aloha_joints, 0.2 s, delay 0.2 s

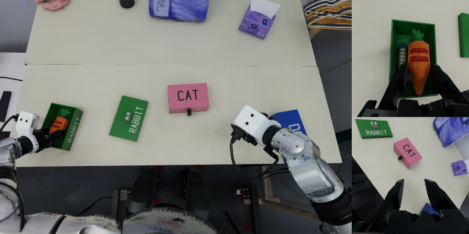R joints -81 -85 54 -23 60 53 35, 315 -124 198, 47 42 -77, 86 -40 31, 43. L joints -4 95 -40 40 -86 14 -54, 201 430 50, 57 -18 -80, -2 -98 20, 40. Camera 146 34 691, 27 2 -96, 19 -98 3
[-0.072, 1.653, -0.692, 0.698, -1.494, 0.250, -0.939, 0.49, -1.407, -1.483, 0.944, -0.405, 1.043, 0.926, 0.616, 0.52]

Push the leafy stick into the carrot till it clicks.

[-0.093, 1.597, -0.704, 0.733, -1.457, 0.231, -0.930, 0.00, -1.407, -1.483, 0.944, -0.405, 1.043, 0.926, 0.616, 0.52]
